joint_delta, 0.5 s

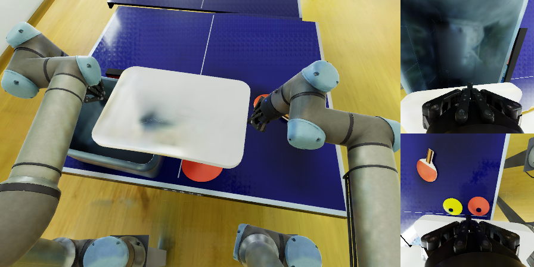R joints 76 -111 110 -98 -69 -91, 417 -170 332, 21 32 -92, -97 20 -15, 0. L joints 93 -87 89 -95 -111 106, 527 371 330, 7 -35 -93, 97 -20 15, 0. Camera -3 5 979, 50 1 -87, 0 -100 -1

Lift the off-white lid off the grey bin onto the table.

R449491499532508442499 L463478526481498455501
